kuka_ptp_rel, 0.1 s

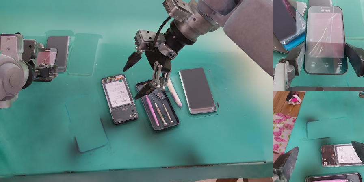R joints 39 72 -79 43 61 -2 -80, 605 34 167, -19 65 -74, 96 28 0, 88. L joints -39 -43 84 -81 -117 26 -26, 725 276 90, 67 -7 -73, -10 -99 0, 63. Camera 103 45 853, 57 -3 -82, -5 -100 0

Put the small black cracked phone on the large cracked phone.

R: PTP_REL {A1 0.08, A2 0.02, A3 -0.21, A4 0.00, A5 0.16, A6 0.08, A7 0.03}
R: GRIP(88.2)
L: PTP_REL {A1 0.57, A2 -1.72, A3 -0.39, A4 2.32, A5 -2.84, A6 -1.37, A7 -3.63}
L: GRIP(50.5)
